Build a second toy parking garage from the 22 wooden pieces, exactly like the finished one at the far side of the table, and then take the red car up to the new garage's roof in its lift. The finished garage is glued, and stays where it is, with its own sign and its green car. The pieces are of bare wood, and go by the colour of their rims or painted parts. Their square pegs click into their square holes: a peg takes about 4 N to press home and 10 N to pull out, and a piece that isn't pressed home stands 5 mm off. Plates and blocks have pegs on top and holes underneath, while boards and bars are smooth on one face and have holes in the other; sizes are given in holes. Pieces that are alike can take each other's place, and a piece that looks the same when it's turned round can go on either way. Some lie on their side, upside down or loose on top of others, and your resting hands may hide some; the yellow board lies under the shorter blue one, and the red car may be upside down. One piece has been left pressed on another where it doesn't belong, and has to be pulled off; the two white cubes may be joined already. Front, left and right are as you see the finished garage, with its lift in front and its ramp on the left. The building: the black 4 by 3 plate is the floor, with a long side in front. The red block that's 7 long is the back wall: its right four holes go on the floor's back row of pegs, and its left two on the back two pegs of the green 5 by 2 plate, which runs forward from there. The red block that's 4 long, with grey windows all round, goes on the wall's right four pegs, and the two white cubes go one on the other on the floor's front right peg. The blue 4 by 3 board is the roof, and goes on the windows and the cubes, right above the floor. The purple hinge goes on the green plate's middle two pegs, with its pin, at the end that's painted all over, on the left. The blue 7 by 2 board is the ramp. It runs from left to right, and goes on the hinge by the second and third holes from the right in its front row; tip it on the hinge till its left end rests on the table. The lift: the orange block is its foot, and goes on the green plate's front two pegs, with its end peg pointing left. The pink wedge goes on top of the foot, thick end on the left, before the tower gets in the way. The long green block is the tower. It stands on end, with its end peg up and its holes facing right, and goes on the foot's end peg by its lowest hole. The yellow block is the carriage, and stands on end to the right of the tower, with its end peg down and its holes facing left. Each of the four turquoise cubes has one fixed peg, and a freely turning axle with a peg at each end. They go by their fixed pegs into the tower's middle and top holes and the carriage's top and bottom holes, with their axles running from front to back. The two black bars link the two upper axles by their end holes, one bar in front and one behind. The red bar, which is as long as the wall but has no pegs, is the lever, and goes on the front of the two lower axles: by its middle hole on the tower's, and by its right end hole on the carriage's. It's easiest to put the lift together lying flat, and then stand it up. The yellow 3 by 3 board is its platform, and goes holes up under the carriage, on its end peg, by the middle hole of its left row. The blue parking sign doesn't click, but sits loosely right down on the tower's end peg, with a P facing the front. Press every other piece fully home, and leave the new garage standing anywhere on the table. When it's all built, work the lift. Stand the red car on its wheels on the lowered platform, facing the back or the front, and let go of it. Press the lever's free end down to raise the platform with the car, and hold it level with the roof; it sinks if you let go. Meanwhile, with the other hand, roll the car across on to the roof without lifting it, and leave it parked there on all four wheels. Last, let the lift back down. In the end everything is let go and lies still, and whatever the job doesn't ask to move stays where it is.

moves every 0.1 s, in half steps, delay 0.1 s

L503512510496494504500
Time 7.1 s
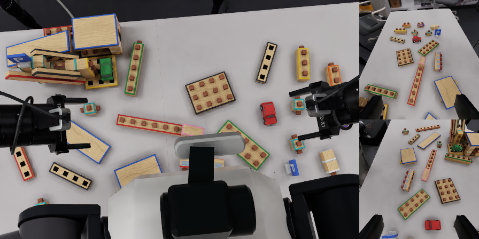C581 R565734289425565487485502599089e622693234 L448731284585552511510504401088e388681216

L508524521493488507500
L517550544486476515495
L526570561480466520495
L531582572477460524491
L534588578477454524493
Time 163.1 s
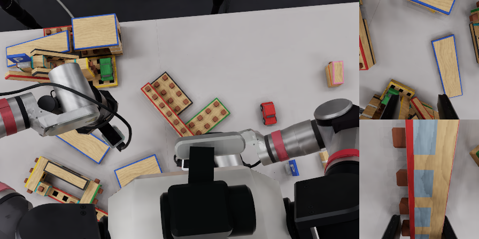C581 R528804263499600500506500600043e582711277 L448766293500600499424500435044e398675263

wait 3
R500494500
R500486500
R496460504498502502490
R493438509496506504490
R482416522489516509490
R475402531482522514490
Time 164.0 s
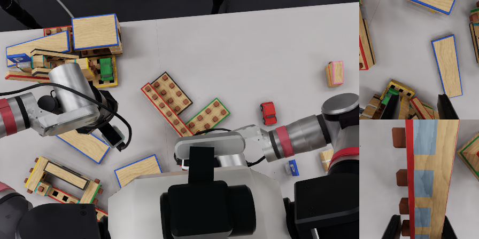C581 R527794263497600496510504599043e586707280 L448766293500600499424500435044e398675263

R461404548476532520490
R452410555467542523490
R445418566459546524490
R444426572451548525490
R442436574448550521490 L514498503501500492500
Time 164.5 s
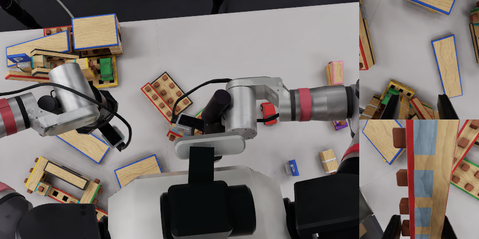C581 R516771275473591469538539584043e592696286 L448766293500600499424500435044e398675263

R442442572446548516490 L527494507504502484500
R445470561448538513490 L552490518507502469500
R454498553453530509490 L576486524509502453500
R466516535467520507490 L589484532512502443505
R477522524481514504490 L595482532515502439505
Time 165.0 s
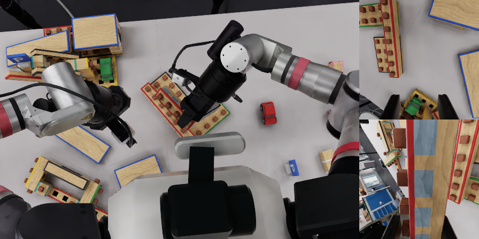C581 R503764290449567446554574541043e584698289 L462763297530595505426526438045e396676261

R489514509490506501490 L589484530514502445500
R496502502 L582488527511502449500
R496496502 L558492518508500465500
R496496502 L535496512504498478500
R496496502 L515498506501500490500
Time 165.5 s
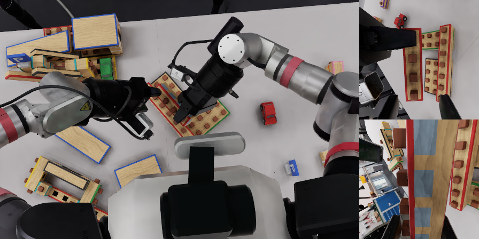C581 R501766292446563444555576534043e579701288 L482760304566574512443560444049e397683258

R496496502
R498498502
hold
hold
hold
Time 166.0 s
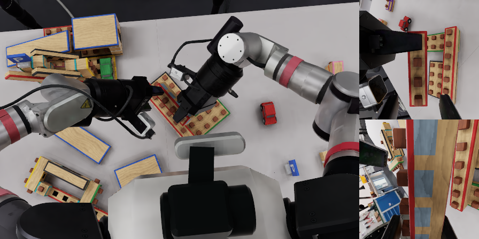C581 R501766292446563444555577533043e579701289 L484759304569571513446563444049e398685257

L506504503
L510508501
L520518500
L528524501
L534528504498498500500
L532532505
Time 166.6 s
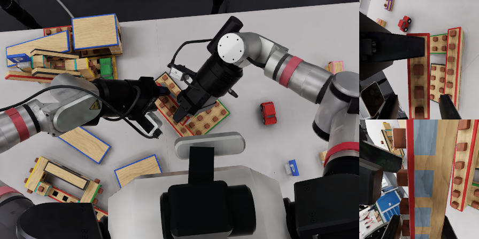C581 R501766292446563444555577534043e579701289 L489763305569571513446563444049e401689259

L528528503
L522524502
L514514501
L506508501
L502504500502500500460
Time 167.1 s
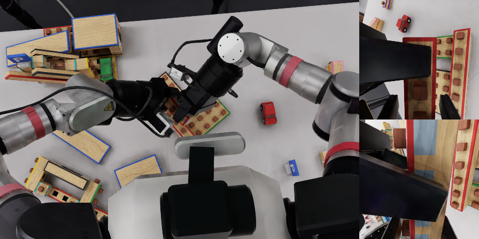C581 R501766292446563444555577534043e579701289 L494769306569571513446562443049e406694262

L500502500502500500460
L500500498500502500465
L502500498500502500469
L502500498500500500469
L502500498500500500469
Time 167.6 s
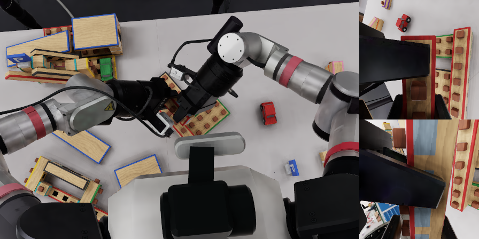C581 R501766292446563444555577533043e579701289 L494769306569571513446563444031e406694262

hold
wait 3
R500500500500500502514
R500500500500500502512
R500500500500500500510
hold
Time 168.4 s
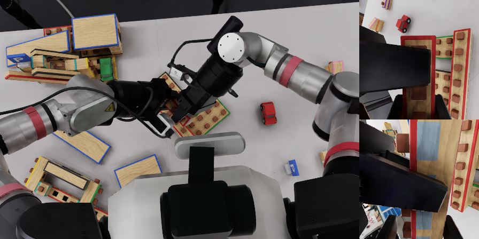C581 R501766292445563444554577534054e579701289 L495769306569571513446563444031e407694262

hold
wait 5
R506494505
R509490509
R518476522
R527466529
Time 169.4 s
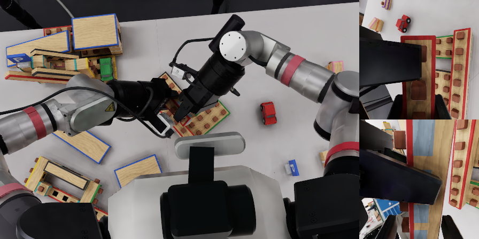C581 R503765293446563444555577534054e580700289 L495769306569571513446563444031e407694262

R541468531502502498500
R550474525502502496500
R572496508507504489500 L491510505493502511490
R589514491512506481500 L485518508486502523490
R609534473513508475500 L476528514478504538490
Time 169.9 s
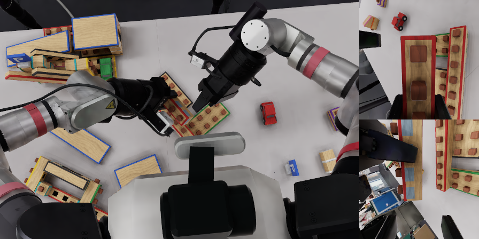C581 R517760298449569448560572536054e591694288 L493771306565576510442557441031e409693265

R614542466515508475500 L468538517471506549490
R619546460515510473500e583476442 L465538522470504551490
R619544462517510474500e575474440 L466540520472504551490
R617542462517510476500 L472538517479504542490
R616542464517510476500 L483534512485502531490
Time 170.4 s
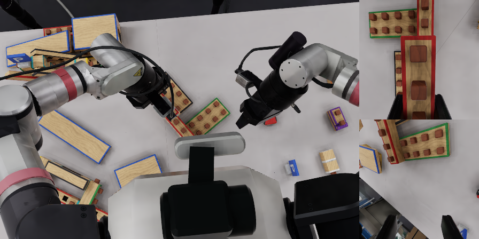C581 R547771290464586463578549539054e611687276 L484781311527595486425512435031e425690279

R619544462517510476500 L490526503490500515490
R619544460517510476500 L500516500
R619542460517512476500 L500508498
R617542460519512476500 L502504496
R617544460518512478500 L502502496
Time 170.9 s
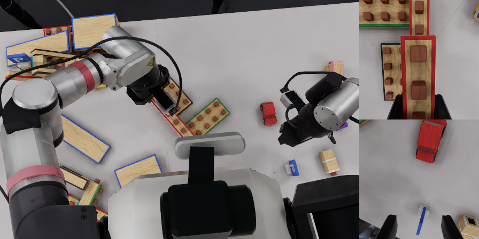C581 R576782282480596480589526537054e623677264 L482785312517597481425500434031e434692282

R617544458518510478500 L502502496
R606540465516510480500 L502502496
R588538467514508483500 L502502496
R556528480509506491500 L502502496
R529520489504504496500
